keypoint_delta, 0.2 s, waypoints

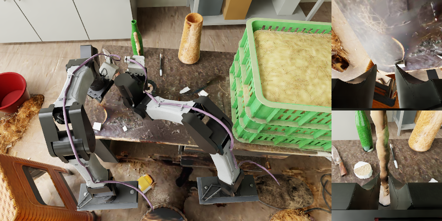R -94 675 545, 14 12 98, 99 -2 -14, 14. L -289 735 460, -7 95 29, 86 21 -46, 34. Camera 850, 0 88 48, 100 0 0

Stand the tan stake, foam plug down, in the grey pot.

R499518500512499498484501502 L500500500504502497497500501
